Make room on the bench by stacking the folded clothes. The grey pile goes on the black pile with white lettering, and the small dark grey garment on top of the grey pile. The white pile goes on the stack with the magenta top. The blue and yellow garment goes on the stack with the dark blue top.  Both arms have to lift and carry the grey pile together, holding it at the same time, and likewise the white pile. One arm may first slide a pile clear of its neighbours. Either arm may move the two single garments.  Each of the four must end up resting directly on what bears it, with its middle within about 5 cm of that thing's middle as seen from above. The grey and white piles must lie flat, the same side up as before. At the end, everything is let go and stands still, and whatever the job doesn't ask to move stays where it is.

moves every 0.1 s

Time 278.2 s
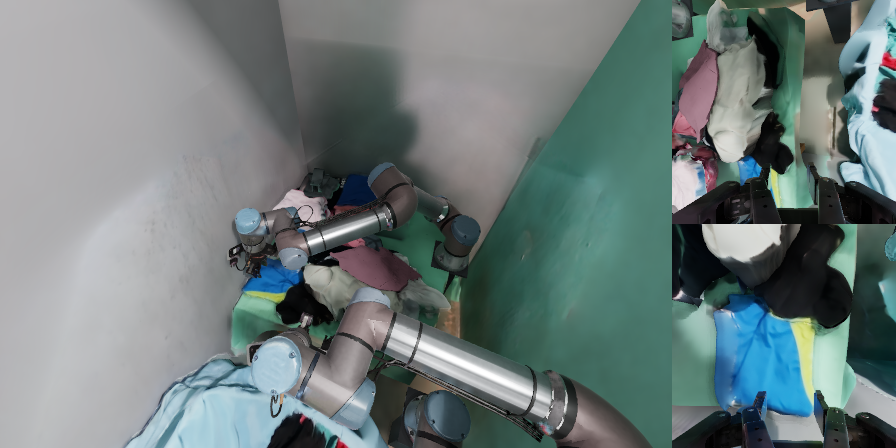C549 R428738396492600503472501404050 L479686314500590544464541416040

R503540484
R504553479
R505562475
R505564476
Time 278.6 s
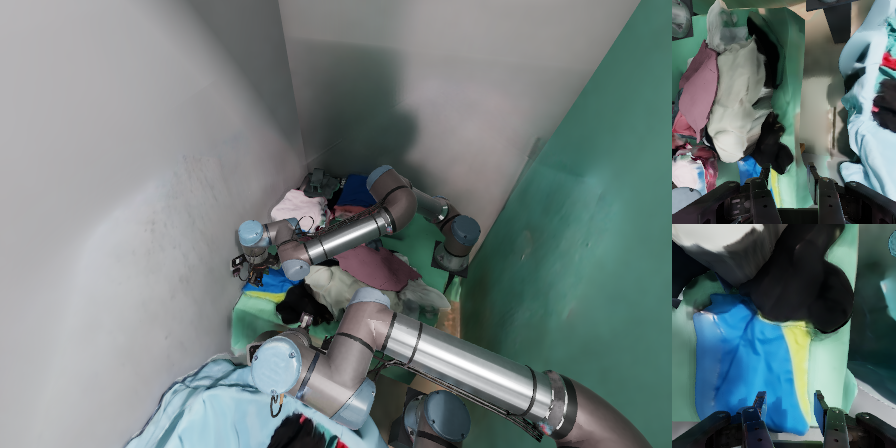C549 R429750391492600503472500404050 L479686314500590544464541416040

R505563478500501500500
R504555484
R503548489
R502541494
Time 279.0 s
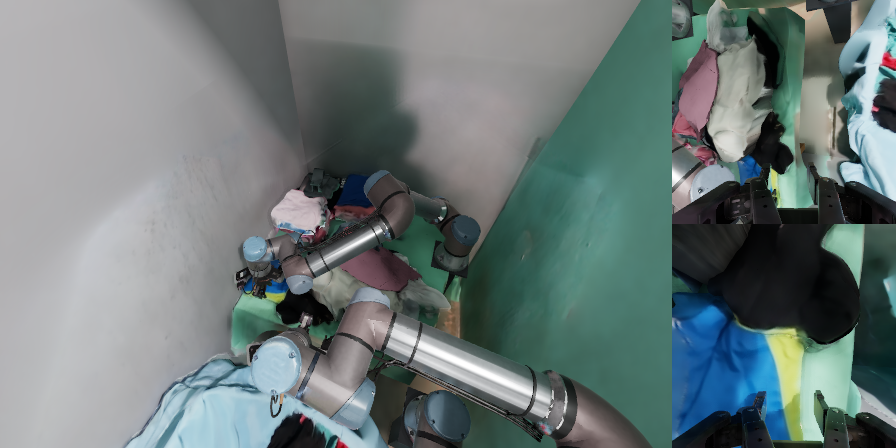C549 R430763387492600503471500404050 L479686314500590544464541416040

R501536497
R500528499
R500522500
R500514500501500500482
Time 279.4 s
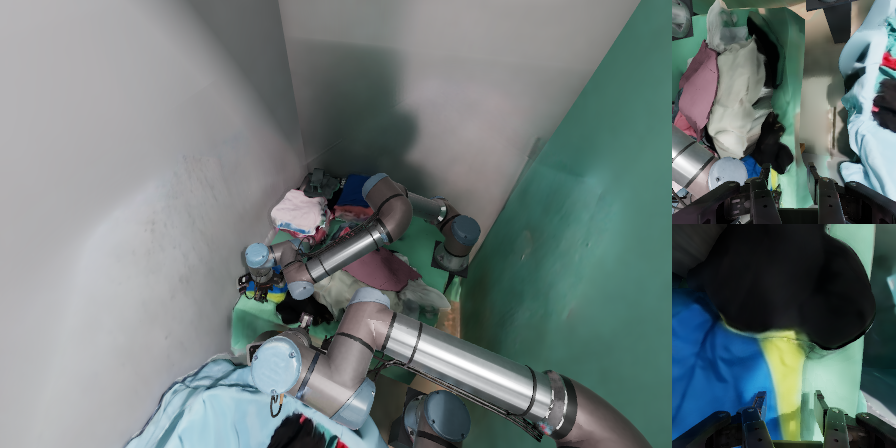C549 R430770386492600503471500404050 L479686314500590544464541416040

R501508500501500500482
R501503500500500500464
R501501500500500500465
R501500500500500500464
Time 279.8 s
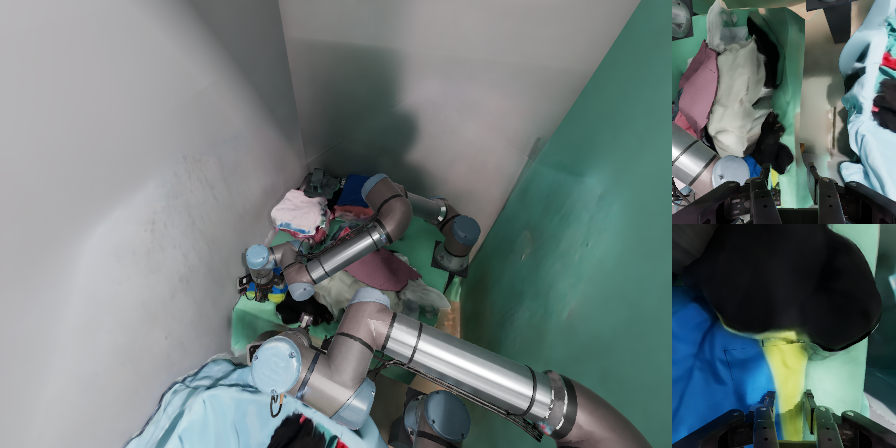C549 R430772386492600503471501404025 L479686314500590544464541416040

R500499500500500500469
R500499500500500500482
R500499500500500500486
R500499501500500500492
